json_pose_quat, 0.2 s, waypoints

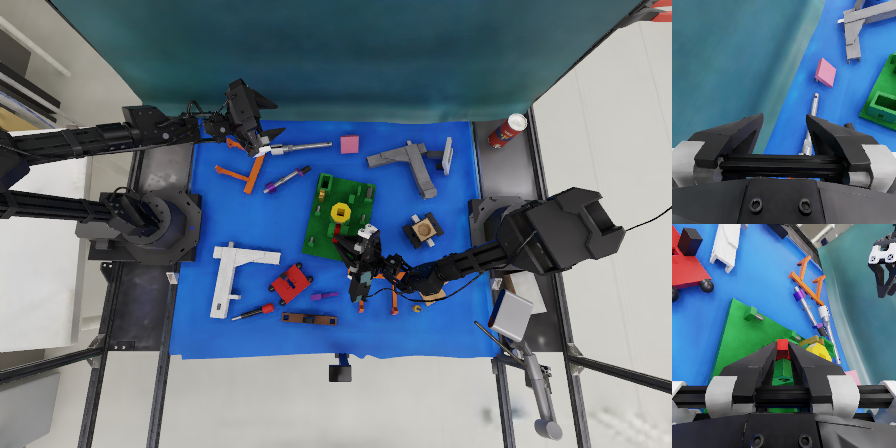R -36 -4 74, 50 80 -34, 69 -13 71, 12. L 241 147 184, 48 -71 -52, -88 -35 -32, 48. Camera -147 15 801, 21 -2 -98, 2 -100 2
{"right": {"position": [-0.036, -0.004, 0.074], "rotation": [0.046, -0.485, -0.658, -0.574], "gripper": 0.012}, "left": {"position": [0.241, 0.147, 0.184], "rotation": [0.144, 0.675, -0.550, 0.471], "gripper": 0.048}}

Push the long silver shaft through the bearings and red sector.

{"right": {"rotation": [0.045, -0.485, -0.658, -0.574], "gripper": 0.000}, "left": {"position": [0.249, 0.163, 0.139], "rotation": [0.160, 0.679, -0.579, 0.423]}}
